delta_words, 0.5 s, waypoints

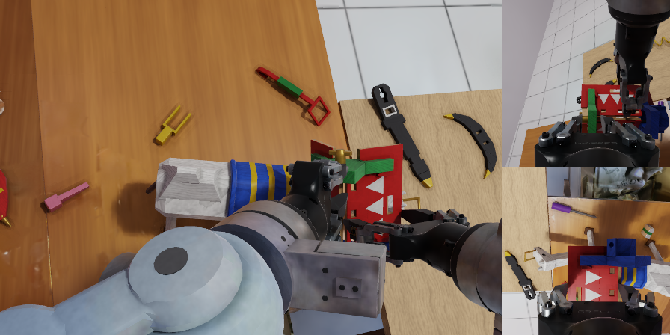R 239 630 179, -21 87 44, -97 -12 -22, 74. L 173 541 190, 52 68 52, 11 55 -83, 28. Camera 872, 13 93 35, 99 -14 0

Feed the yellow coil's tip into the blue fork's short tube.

R right 0 close 41 L right 13 down 19 away 12 tipaway 0 close 1
